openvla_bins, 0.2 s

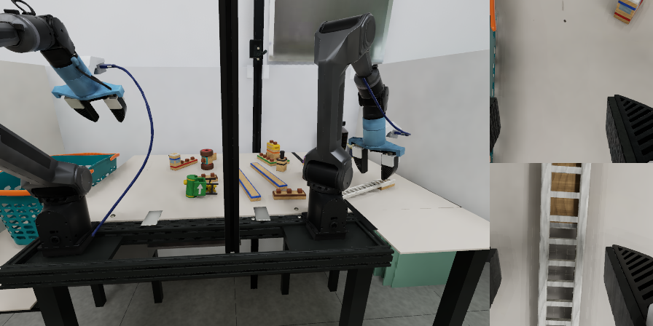R 410 30 756, 23 88 42, 48 27 -83, 59. L -387 -130 673, 1 51 86, 100 0 -1, 59. Camera 318, 0 -95 -31

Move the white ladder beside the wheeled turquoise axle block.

128 128 128 128 128 128 160 128 128 128 128 128 128 161
